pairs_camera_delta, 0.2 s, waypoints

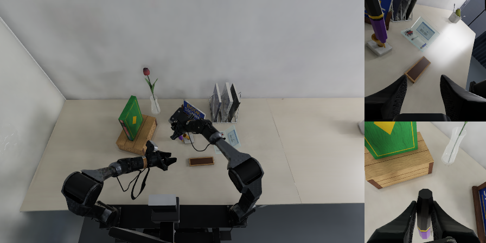R -37 25 975, -56 3 83, 60 -68 42, 22. L -55 178 935, 85 -6 52, 51 33 -80, 49. Camera 1043, 1 -53 -85

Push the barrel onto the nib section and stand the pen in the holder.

R: position x=-28 y=-3 z=+10 rotation rx=+11.8 ry=+2.4 rz=-16.5 grip=-22 | L: position x=-3 y=+3 z=+2 rotation rx=-0.6 ry=-0.4 rz=+0.1 grip=+1
